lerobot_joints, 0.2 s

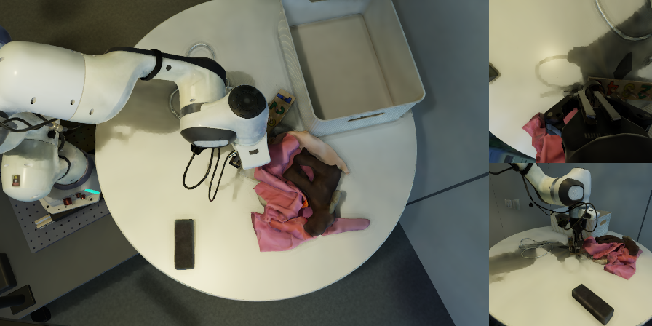R joints -26 -3 1 -134 -2 132 33, 457 -209 37, 0 0 -100, 84 54 0, 18. Camera 311 -468 1056, 12 22 -97, 89 -46 0
{"j1.pos": -26.1, "j2.pos": -2.6, "j3.pos": 1.5, "j4.pos": -133.7, "j5.pos": -1.7, "j6.pos": 132.1, "j7.pos": 33.1, "grip.pos": 21}

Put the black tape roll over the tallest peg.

{"j1.pos": -26.0, "j2.pos": -3.9, "j3.pos": 1.5, "j4.pos": -133.1, "j5.pos": -1.5, "j6.pos": 130.2, "j7.pos": 33.0, "grip.pos": 20}
